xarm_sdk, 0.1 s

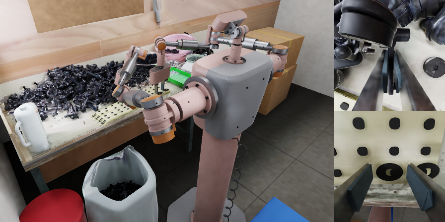R 507 -22 36, 11 -1 -99, 9 -100 2, 45. L 676 157 29, 30 19 -93, 44 -90 -4, 6. Camera -487 752 740, 63 -53 -56, -64 -77 0
right.set_servo_cartesian([507.4, -21.8, 36.4, 178.7, -6.1, 5.5])
right.set_gripper_position(491)
left.set_servo_cartesian([676.5, 157.2, 29.3, -177.6, -20.7, 25.5])
left.set_gripper_position(68)

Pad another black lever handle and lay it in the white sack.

right.set_servo_cartesian([507.2, -21.7, 36.4, 178.7, -6.1, 5.5])
right.set_gripper_position(496)
left.set_servo_cartesian([668.3, 151.9, 34.2, -177.5, -20.7, 25.5])
left.set_gripper_position(0)
